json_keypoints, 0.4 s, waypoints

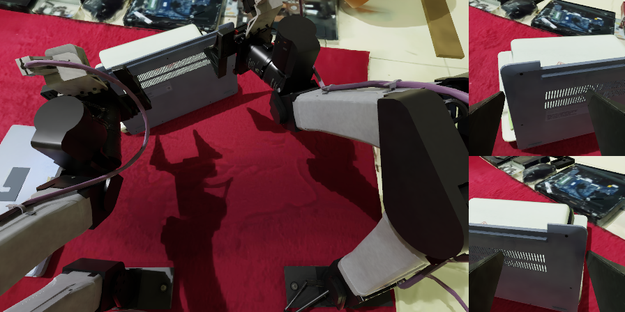R 484 10 195, 77 63 1, 63 -77 -9, 87. L 373 233 188, 98 22 0, 22 -97 12, 87. Camera 45 -4 555, 42 -1 -91, -1 -100 1
{"right": {"points": [391.1, -65.8, 194.1, 450.0, 51.5, 200.1, 517.6, -30.8, 190.0]}, "left": {"points": [255.9, 206.9, 188.1, 384.6, 181.1, 194.5, 361.5, 284.8, 181.4]}}

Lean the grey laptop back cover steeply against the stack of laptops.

{"right": {"points": [380.0, -49.2, 186.8, 426.1, 73.6, 194.1, 501.9, -0.6, 180.0]}, "left": {"points": [257.2, 193.4, 187.1, 380.8, 150.1, 197.0, 372.7, 255.8, 182.8]}}
